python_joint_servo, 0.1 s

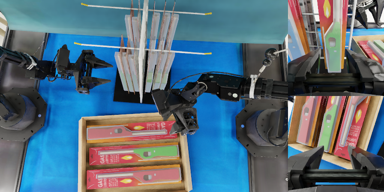R joints -13 -3 31 39 54 -52, -23 -98 151, -43 34 -83, 88 36 -31, 49. L joints 47 12 63 -131 80 168, 143 121 156, -1 -100 1, -100 1 1, 50. Camera -141 -16 916, 27 1 -96, 6 -100 1
right.servo_j([-0.230, -0.060, 0.547, 0.678, 0.939, -0.908])
right.gripper.move(0.049)
left.servo_j([0.818, 0.207, 1.102, -2.289, 1.401, 2.933])
left.gripper.move(0.050)

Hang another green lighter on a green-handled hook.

right.servo_j([-0.057, 0.061, 0.351, 0.459, 1.007, -0.557])
right.gripper.move(0.050)
